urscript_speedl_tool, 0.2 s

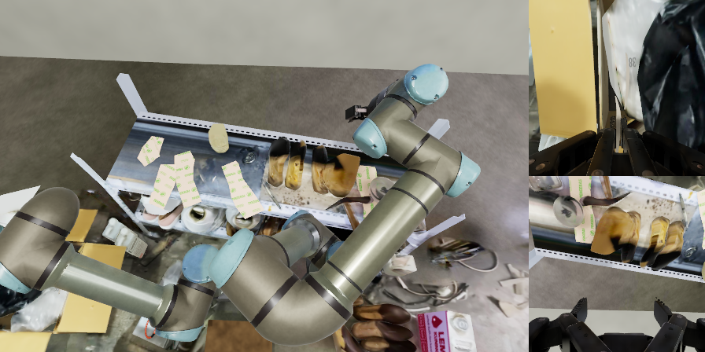R 312 657 555, -1 88 47, -100 0 -1, 88. L -875 1221 272, 0 100 0, -100 0 4, 8. Camera 1605, 1 88 48, 100 -2 0

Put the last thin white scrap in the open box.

speedl(in_tool([0.000, 0.000, 0.000, 0.00, 0.00, 0.00]), a=5) # right
rq_move(0) # right
speedl(in_tool([0.040, 0.081, 0.268, 0.00, 0.00, -0.06]), a=5) # left
rq_move(255) # left
